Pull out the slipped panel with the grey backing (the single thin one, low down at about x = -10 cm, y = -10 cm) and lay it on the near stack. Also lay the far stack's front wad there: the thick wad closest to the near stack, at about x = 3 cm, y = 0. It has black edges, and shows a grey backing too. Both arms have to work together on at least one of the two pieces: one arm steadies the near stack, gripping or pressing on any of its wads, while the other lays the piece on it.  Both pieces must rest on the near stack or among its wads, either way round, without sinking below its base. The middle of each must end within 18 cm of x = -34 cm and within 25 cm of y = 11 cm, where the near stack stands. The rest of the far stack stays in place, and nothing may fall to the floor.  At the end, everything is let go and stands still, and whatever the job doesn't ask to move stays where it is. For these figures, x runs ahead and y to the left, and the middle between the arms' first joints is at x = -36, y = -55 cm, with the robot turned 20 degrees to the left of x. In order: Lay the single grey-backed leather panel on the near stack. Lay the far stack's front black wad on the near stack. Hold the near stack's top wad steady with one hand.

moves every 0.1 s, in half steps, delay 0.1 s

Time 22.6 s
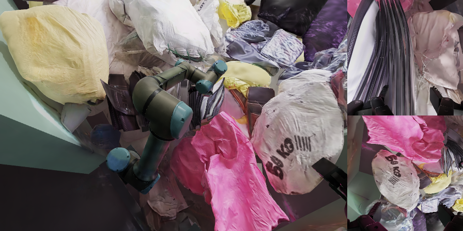C570 R589601255536588532434499575087 L535780392466594497406466493066

L483548496
L486540496
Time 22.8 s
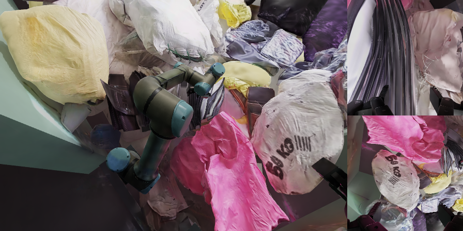C570 R589601255536588532434499575087 L533785392466594497406466493066

L489532499
L489530499
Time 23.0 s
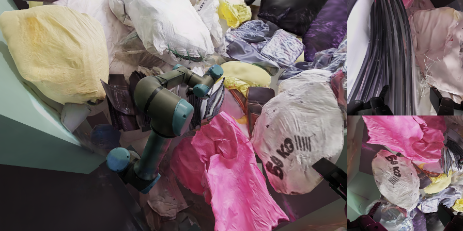C570 R589601255536588532434499575087 L532788391466594497406466493066

L483518499
L477508498
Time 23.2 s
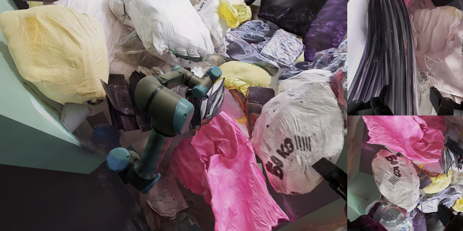C570 R589601255536588532434499575087 L530791391466594497406466493066

L475500498
L476496500
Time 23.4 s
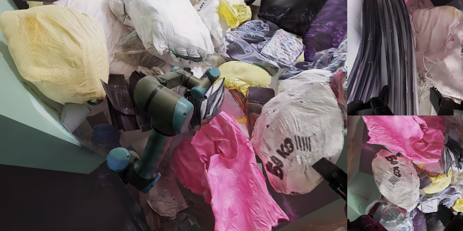C570 R589601255536588532434499575087 L528792391466594497406466494066

L479506500
L482516500
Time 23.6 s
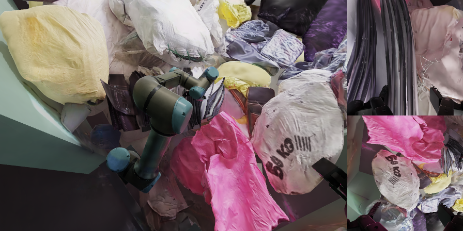C570 R589601255536588532434499575087 L526792391466594497406466494066

L484528500
L483534499
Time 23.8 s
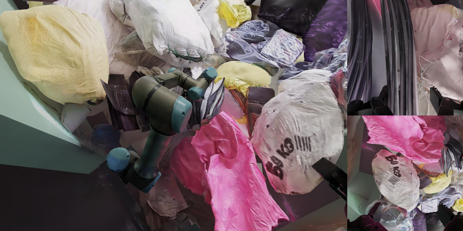C570 R589601255536588532434499575087 L525793391466594498406466493066

L486528499
L490520498
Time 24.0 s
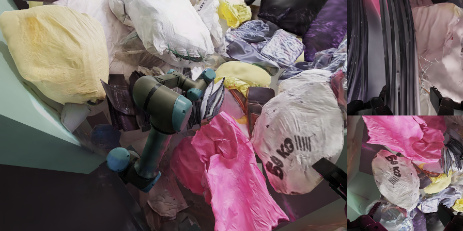C570 R589601255536588532434499575087 L523797391466594498406466493066

L496510498500500500460
L497506500500500500460
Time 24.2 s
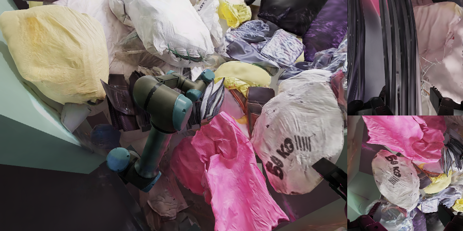C570 R589601255536588532434499575087 L523798391466594498406466493065

L498502501498500501460
L497502500498500501460
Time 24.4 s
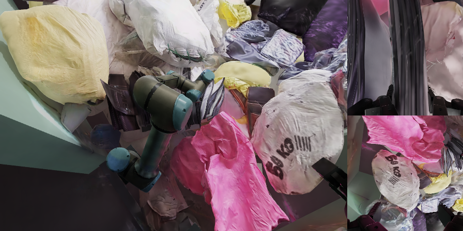C570 R589601255536588532434499575087 L523798391466594498406466493047

L497502500498500501460
L499502498500500500460
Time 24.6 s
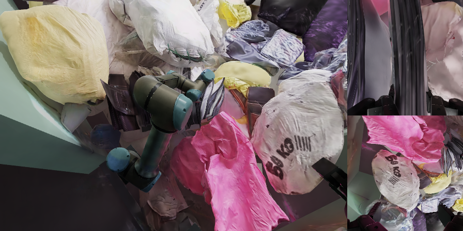C570 R589601255536588532434499575087 L523798391466594497406466494044

L497502497500500500460
L497502497500500500460
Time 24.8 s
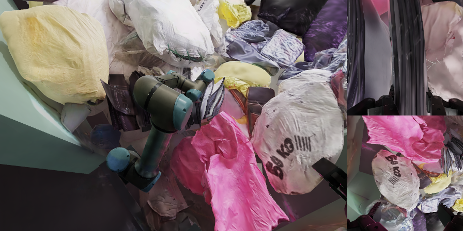C570 R589601255536588532434499575087 L523798391466594498406466494044

hold
hold
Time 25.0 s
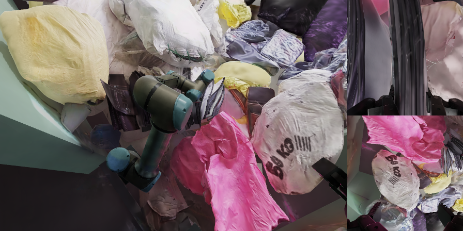C570 R589601255536588532434499575087 L523798391466594498406466494043

hold
R498514513498498504460 L499492498
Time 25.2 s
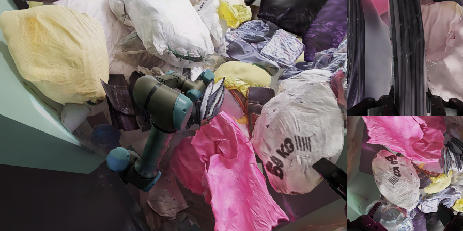C570 R589601255536588532434499575087 L523798391466594498406466494043

R495526525498496510460 L502484499
R492562558494490521460 L507462499
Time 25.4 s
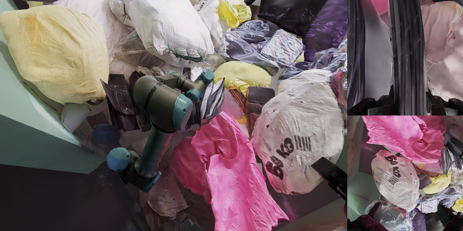C570 R588602256534588532433499575079 L523798391466594497406466494043

R487586580491486529460 L514444504
R486608600487482537460 L523412502
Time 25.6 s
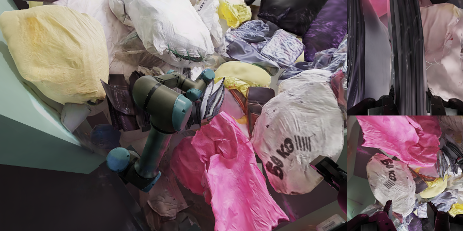C570 R587608261527591532431495572051 L523795391466594497406466494043

R483610602487482537460 L530396498
R485614605489480539463 L539370496
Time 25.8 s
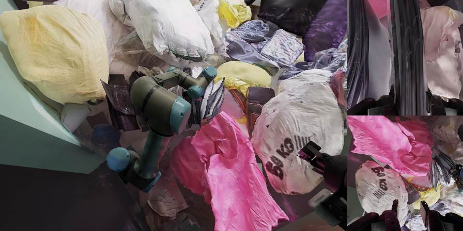C570 R586617270515594529428490569029 L525788391466594497406465494043

R483614605489480539478 L541362496
R485612605489482539493 L537352494
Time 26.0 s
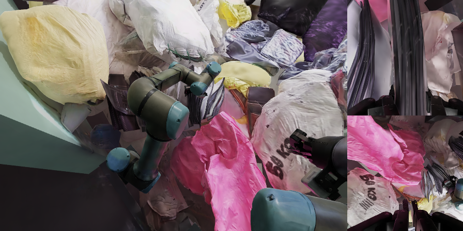C570 R584627280501596526426483565004 L528776390465594497406465494043

R483612605487482537500 L532352494
R484612604487482537500 L522346492498498501490
